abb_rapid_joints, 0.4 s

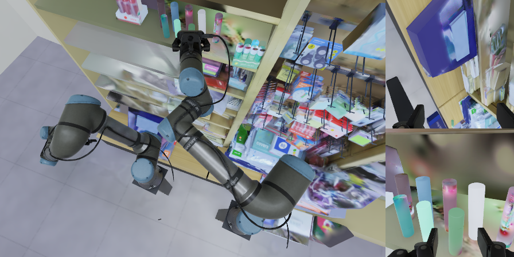R joints -18 -99 -73 -35 46 18, 514 245 1254, 87 39 -30, 41 -91 1, 53. L joints 16 -119 -109 -77 71 37, 100 740 586, 48 -42 -77, 81 -12 57, 88. Camera -68 -25 1875, 34 15 -93, 41 -91 0
T_ROB_R: MoveAbsJ [-18.3,-98.9,-72.5,-35.0,46.3,18.4], vmax, fine, tool0;
T_ROB_R: g_MoveTo 53.3;
T_ROB_L: MoveAbsJ [16.2,-119.2,-109.0,-77.2,71.4,37.3], vmax, fine, tool0;
T_ROB_L: g_MoveTo 87.5;

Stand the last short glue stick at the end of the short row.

T_ROB_R: MoveAbsJ [-18.0,-98.1,-70.3,-41.3,47.1,21.2], vmax, fine, tool0;
T_ROB_R: g_MoveTo 53.6;
T_ROB_L: g_MoveTo 87.6;
